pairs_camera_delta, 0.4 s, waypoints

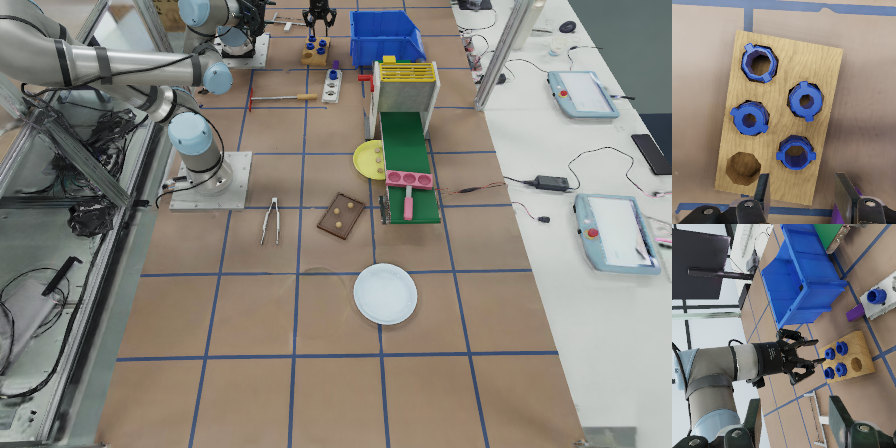R -209 -676 1119, 51 -43 75, -24 76 60, 50. L -66 -810 1487, 0 50 87, 100 -5 2, 49. Camera 998, -1 -50 -87

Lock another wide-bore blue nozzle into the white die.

R: position x=+0 y=+0 z=+0 rotation rx=-0.1 ry=+0.1 rz=-0.1 grip=+1 | L: position x=+1 y=+16 z=+30 rotation rx=+0.0 ry=+0.0 rz=+0.5 grip=+1
